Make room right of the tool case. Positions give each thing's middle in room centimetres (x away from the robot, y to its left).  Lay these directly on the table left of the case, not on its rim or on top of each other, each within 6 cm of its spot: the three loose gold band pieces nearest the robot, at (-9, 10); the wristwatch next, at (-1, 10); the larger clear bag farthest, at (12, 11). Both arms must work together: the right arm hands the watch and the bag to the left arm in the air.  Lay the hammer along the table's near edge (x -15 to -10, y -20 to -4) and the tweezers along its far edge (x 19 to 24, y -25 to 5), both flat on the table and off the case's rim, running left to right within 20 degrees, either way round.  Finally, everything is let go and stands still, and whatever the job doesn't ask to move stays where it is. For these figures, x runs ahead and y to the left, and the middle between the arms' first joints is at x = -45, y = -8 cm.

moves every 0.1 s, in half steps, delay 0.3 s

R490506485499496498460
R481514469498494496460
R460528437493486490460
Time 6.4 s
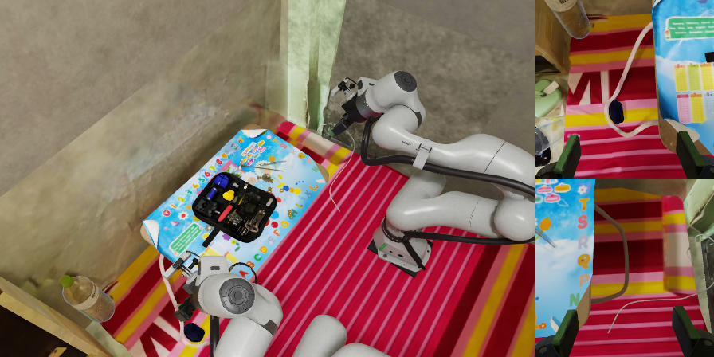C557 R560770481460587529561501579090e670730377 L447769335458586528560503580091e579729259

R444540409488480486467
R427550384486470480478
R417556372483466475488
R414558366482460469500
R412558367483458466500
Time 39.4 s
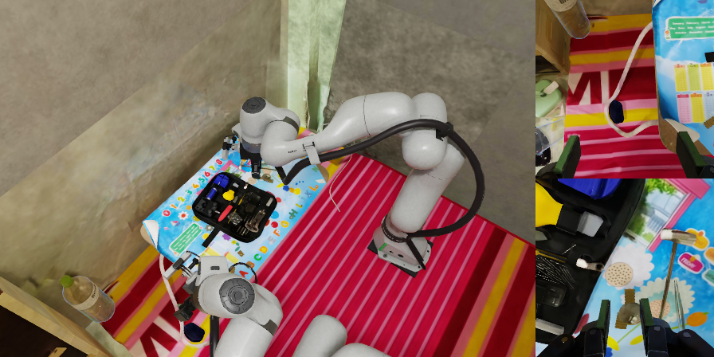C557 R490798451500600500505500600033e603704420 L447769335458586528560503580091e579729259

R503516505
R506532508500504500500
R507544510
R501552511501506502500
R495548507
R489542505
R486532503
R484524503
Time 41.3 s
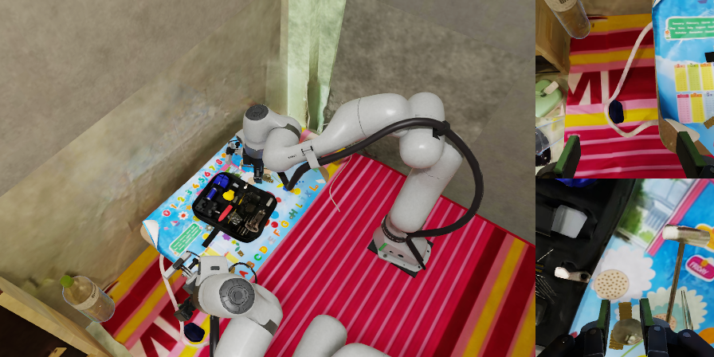C557 R492807452500600500508500600033e602704421 L447769335458586528560503580091e579729259

R496506500500498500467 L511502522495490494468
R497506499499498498470 L518506542491478487471
R501506497499498498480 L526508557488470479481
R501506497499498498487 L529508573485458469491
R501506497499498498487 L530508583484448463500
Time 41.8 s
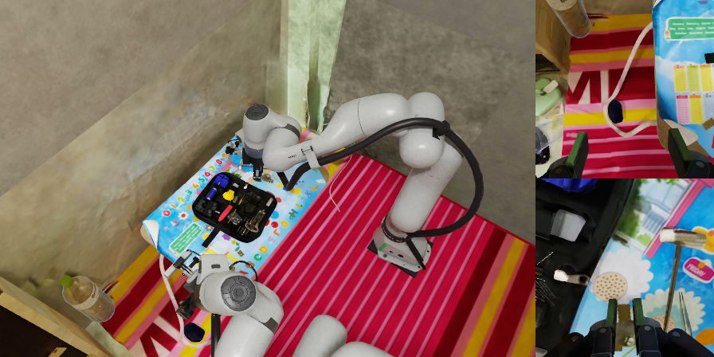C557 R491807452499600500508500600013e602704421 L448769337458587526557504582068e578728261

R501488497499498498487 L527508587485440456500
R501470497 L524508591485436452500
R500448496499520498490 L523506591490434447500
R500426496499540498490 L521506592493434445500
R500406487499568498490 L522504594499434443500
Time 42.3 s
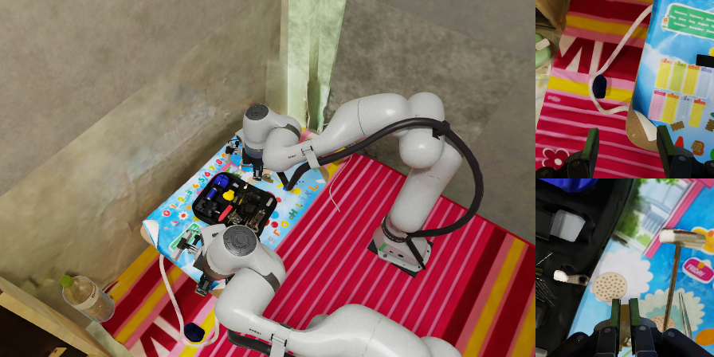C557 R491807452499600500508500600013e602704421 L456771348468594509534502594059e573720271

R503396479499588498490 L524502593501434444500
R504400462499600498490 L525502592506432444500
R504408449499606498490 L527500591508434445500
R503426438496610497490 L528500593513434445500
R502440432496612497490 L530498592516434447500
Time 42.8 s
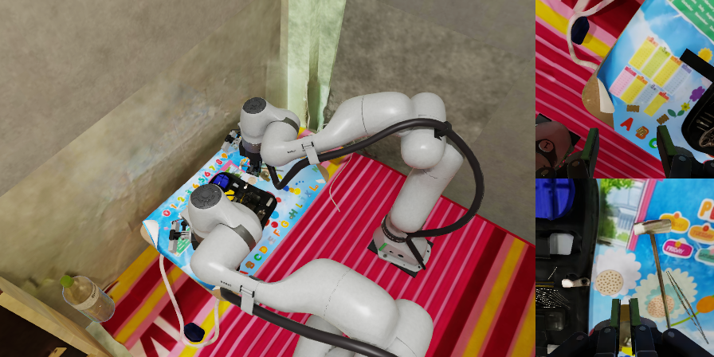C557 R490797451499600501548500588013e603704420 L463774365501600501489500599059e556707288

R500454428496614497490 L532498593520436450500
R501462426496614497490 L534498592521436452500
R501468421497612499490 L535498594525438456500
R501470420497612499490 L534500597527438460500
R501472417497606499490 L532506598529442468500
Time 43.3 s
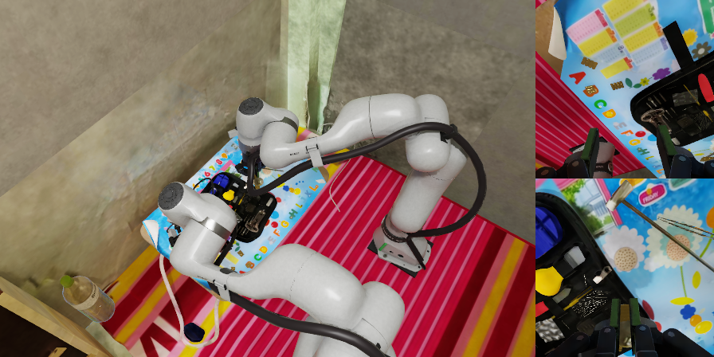C557 R488790442499600501591501541013e605703418 L468775380527595516452498588059e544703294

R501472415496602497490 L534512597527446473500
R501472417496574497490 L534514588519464484500
R501472421496550497490 L535514576510478493500
R505474446496526497490 L522508549504488498500
R506474468496514497490 L510502529503492501500
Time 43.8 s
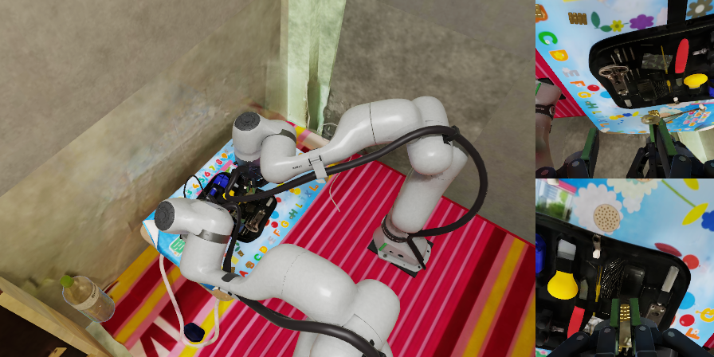C557 R485790426499600501595502470013e604703416 L476776400539580546424501565059e542703295

R507476488498506496490 L500502513503494501500
R508476494 L495502509503494501500
R508476494 L495502509
R508476494 L497502508
R506478495 L498502505
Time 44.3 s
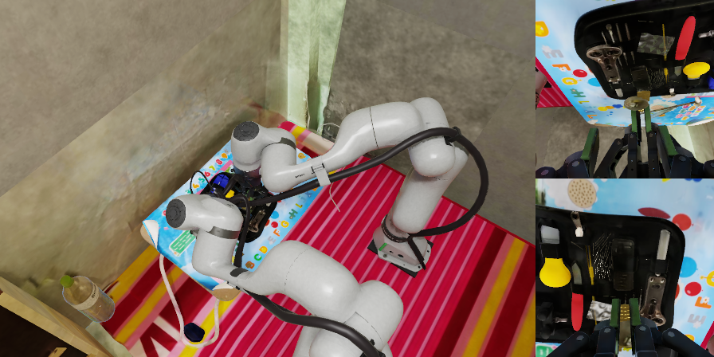C557 R485789420498600501592502460013e604704415 L479777405539579548422501562059e542703295

R505484493 L500502504
R505492496
R504498498
hold
hold
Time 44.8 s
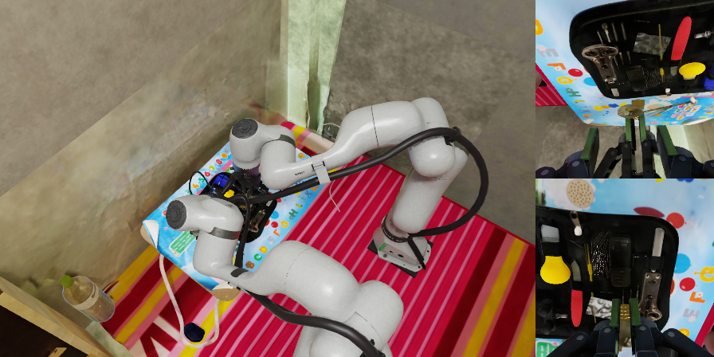C557 R485787419500600501591500459013e604704415 L478777406537579549420500561059e542703295

hold
L509516509
L515532522
L521546530
L524552535
L519546531
L512536525
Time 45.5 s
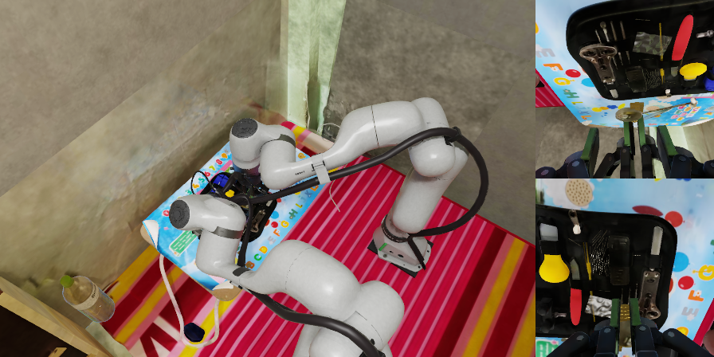C557 R486786419500600500591500459013e604704415 L480779408537579549420499560059e542703295

L506526517
L503518514
L500510509
L499506507
L498504505
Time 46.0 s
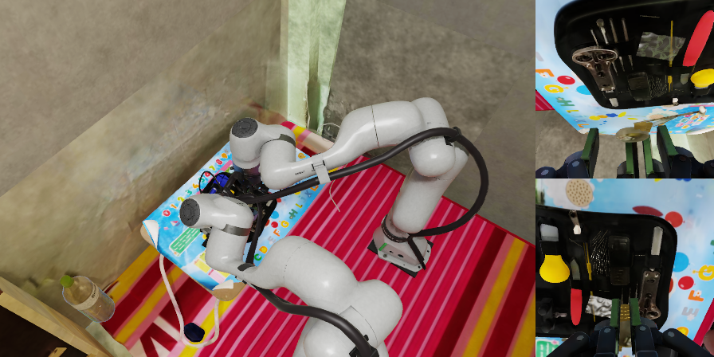C557 R486786419500600500591500459013e604703415 L483786412537579549420500560059e541703297

L498502505
L498502505500502500460
L498502505500502500460
L497500504500502500460
L497498504500502500460
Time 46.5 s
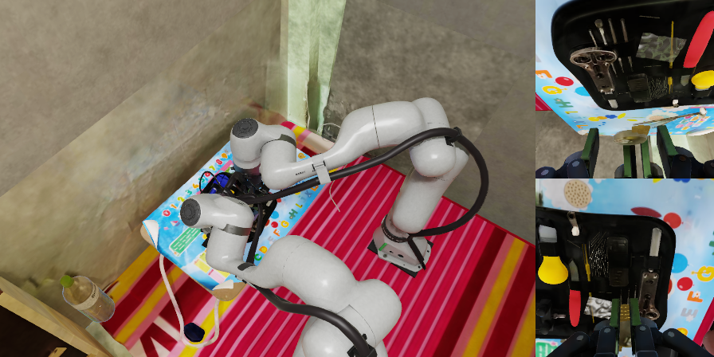C557 R486786419500600500591500459013e605703414 L484787413537579549420500560058e540703297

L499498503500502500464
L501496502500504500467
L500496500500502500467
L500498500500502500467
R496500497
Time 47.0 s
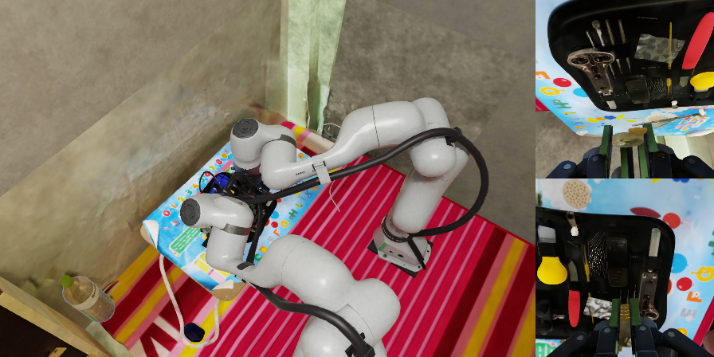C557 R486787419501600500591500459013e605703414 L483787413536579549420500560033e540703297

R496500497
R496500497
R496500497
R496500497
R496500497498500501520
R496500497498500501520 L501498497
R496500497498500501520
R501500497500500500511
R512500514 L486500480
R523498529 L473502464
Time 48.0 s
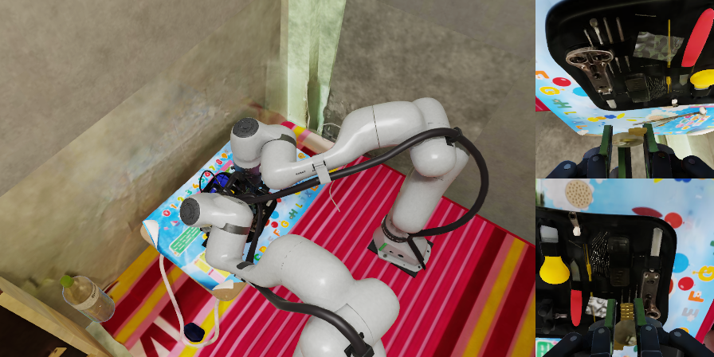C557 R486786419499600500591501459031e605703414 L483787414537579549421499561033e539703298

R526498567 L448502430495500503490
R529498599 L427502402494500505490
R510504633499506498540 L406502372490498507490
R490510652499514498540 L395502355489498510490
R469514658499522498540 L405526362489498510490
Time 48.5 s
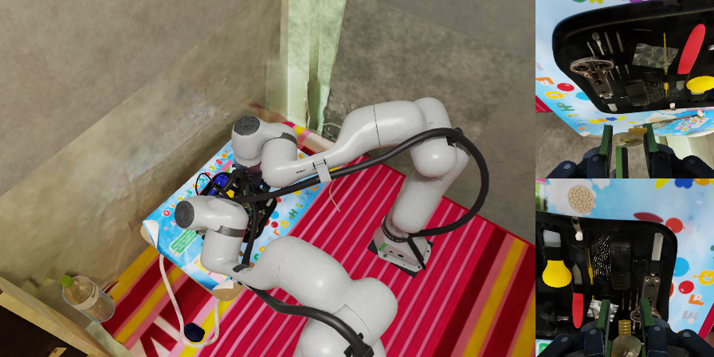C557 R487786423499600501591501459033e605703415 L479787409537579548421500561033e538703297

R447518660499528498539 L419552377489498510490
R433520662501532497529 L455574417491498509490
R425524664500538496520 L483588452492500506490
R422524663500540496510 L497580481494500505490
R423524665499542494500 L499570494496498506490
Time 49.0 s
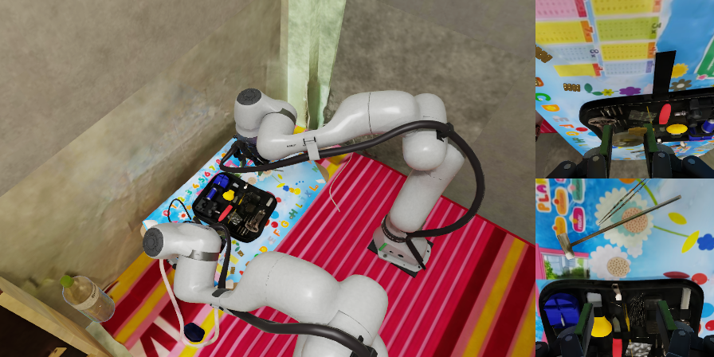C557 R485786449498600500586501449069e602704421 L460791385533584543421500561033e536702296

R429528660501538493500 L499552498496498506490
R434532655500534491500 L499542498499498507490
R450546616500524491500 L499530498499498507490
R464558580500516491500 L499526498499498507490
R480548545502510490500 L500518500499496507490
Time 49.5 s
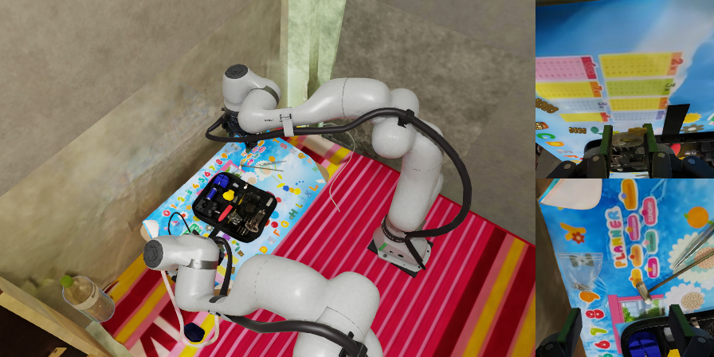C557 R473790478496600499573502432085e588711434 L459803382533585540421502562033e533702298

R490528525503508492500 L500514500499496507490
R497510517504508494500 L500512500500496504514
R500500513504506494500 L501510497500496504514
R502500513505506493500 L501510497500496504514
R503504512505506493500 L501510497500496504508
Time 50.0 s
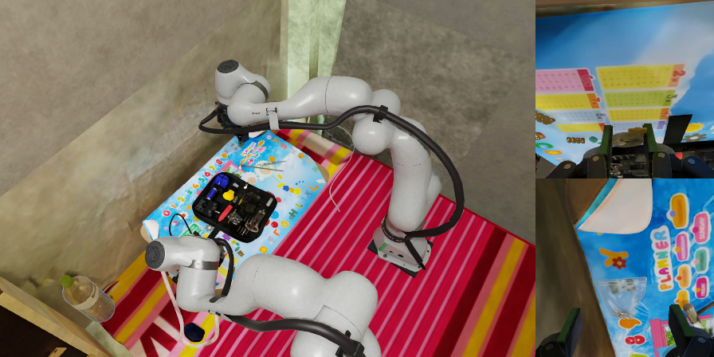C557 R468798489498600498569500427085e579719442 L459805382533586539421502562033e532702298

R504506509504504494500 L502508499
R504508507 L504504498
R501506506
R500502504 L503496501
L503496501
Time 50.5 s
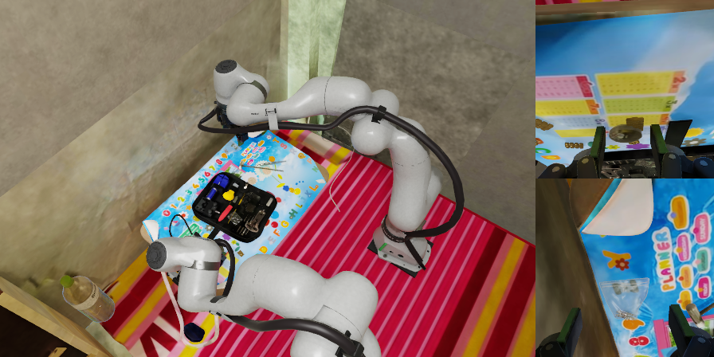C557 R468797490499600500567500426085e578719442 L458807381531586539421501561047e532702298

L501496502
hold
hold
hold
L498484501
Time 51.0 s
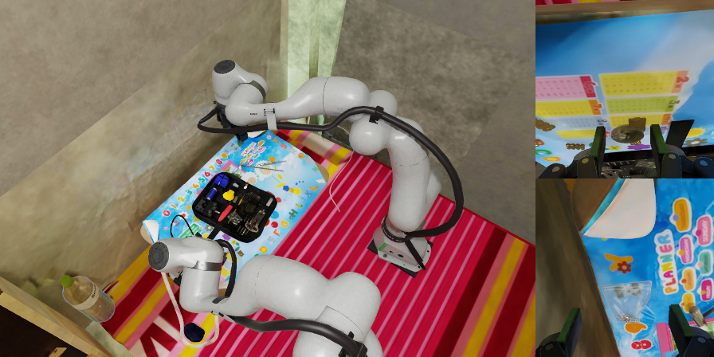C557 R468798491500600500567500426085e577720442 L459806381530587540421500561047e533702298

L497468499
L495432498503500496500
L492402497505500496500
L482376513507502492500
L469366528506502490500
L464392540505502488500
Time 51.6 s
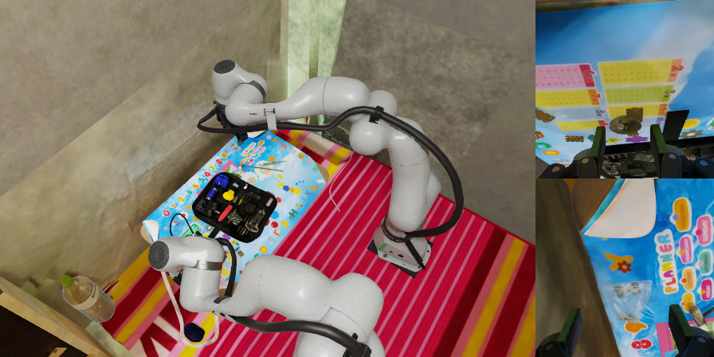C557 R467798490500600500567500426085e577720442 L458803382529586541420499560047e535702297

L460422546502502490500
L468462534499502489500
L476486519497504490500
L487498509497504490500
L492500502496504491500
